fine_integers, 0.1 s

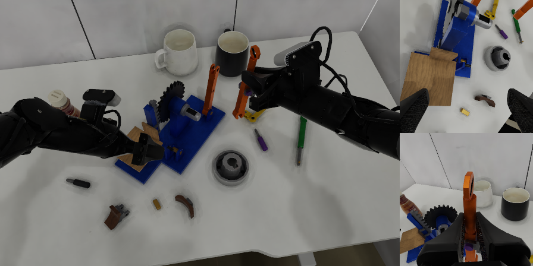R 413 -115 224, 74 59 -32, 56 -81 -19, 14. L 323 110 135, 20 -58 -79, -47 -76 44, 100. Camera 24 15 687, 50 -4 -86, -8 -100 0
41261,-11479,22350,-21502,-5211,-14463,1356,32252,10978,13537,24814,-5508,4527,9980

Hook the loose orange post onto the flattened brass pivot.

39888,-8070,22549,-19882,-6133,-13858,0,32251,10979,13536,24808,-5522,4542,9980
